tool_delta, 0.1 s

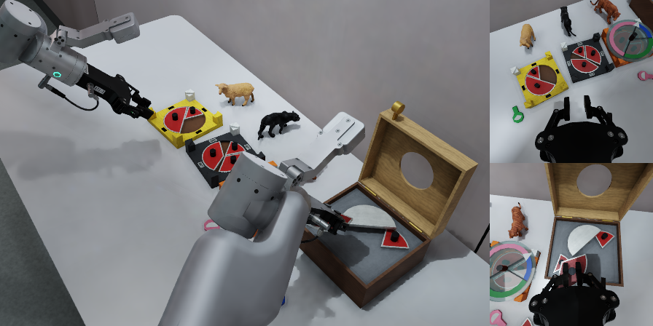R 128 597 495, 50 71 50, 71 0 -71, 12. L -190 581 738, 68 71 19, 27 0 -96, 23. Camera 717, 0 70 71, 100 0 0

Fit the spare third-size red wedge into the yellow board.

R493471492505499497488 L500500500500500500501
